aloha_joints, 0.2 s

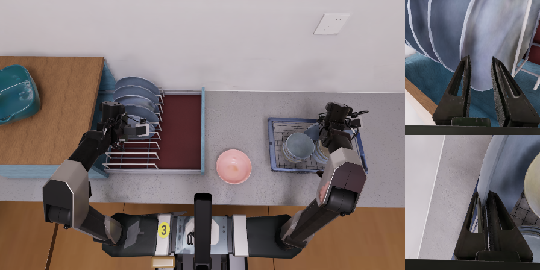R joints -18 102 -72 13 -14 61, 406 -491 196, 54 -44 -72, -84 -26 -47, 3. L joints -10 94 -73 27 10 85, 388 290 215, 61 3 -79, -79 5 -61, 19. Camera 5 -1 1025, 38 0 -92, 1 -100 1
[-0.173, 1.634, -1.281, 0.467, 0.170, 1.481, 0.21, -0.312, 1.780, -1.254, 0.226, -0.240, 1.056, 0.03]

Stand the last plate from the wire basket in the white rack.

[-0.222, 1.569, -1.364, 0.599, 0.172, 1.428, 0.33, -0.343, 1.645, -1.108, 0.082, -0.200, 1.067, 0.00]
